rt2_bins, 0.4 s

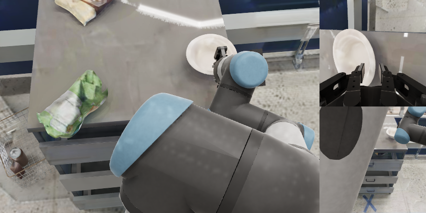R 714 -226 60, 57 0 -82, -82 -1 -57, 28. Camera 118 16 929, 50 -7 -86, -13 -99 0

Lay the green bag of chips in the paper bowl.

0 107 161 155 129 130 144 51
